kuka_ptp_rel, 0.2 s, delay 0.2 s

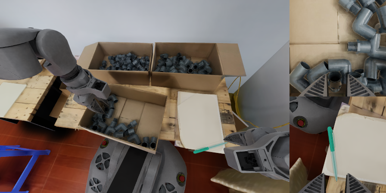R joints -16 -70 -71 -104 -10 -5 78, 295 -306 112, 20 6 -98, 86 46 20, 34. L joints -4 46 101 -94 -18 51 -68, 280 199 61, -1 -5 -100, -100 -9 1, 30. Base. Camera 148 -102 571, 43 25 -87, 38 -92 -8

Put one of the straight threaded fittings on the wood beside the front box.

R: GRIP(34.6)
L: PTP_REL {A1 0.15, A2 -0.13, A3 0.00, A4 0.18, A5 -0.01, A6 -0.13, A7 0.36}
L: GRIP(29.9)
